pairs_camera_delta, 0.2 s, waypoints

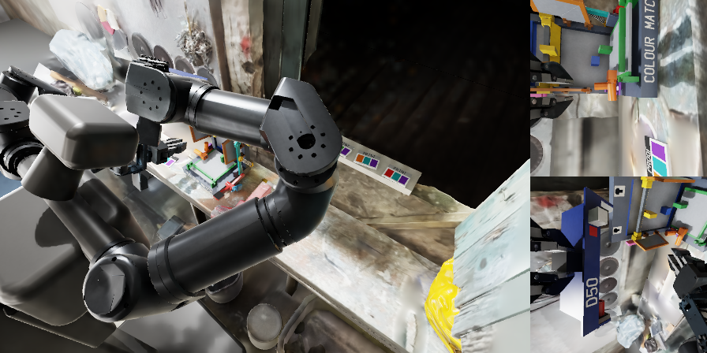R -237 -239 716, -10 -37 93, -96 -21 -19, 26. L -289 -111 975, 61 -28 74, -75 -50 42, 18. Camera 824, 0 -64 -77

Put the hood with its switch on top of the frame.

R: position x=+5 y=+1 z=+20 rotation rx=-4.5 ry=+2.2 rz=+3.3 grip=-17 | L: position x=+0 y=+0 z=+0 grip=+1
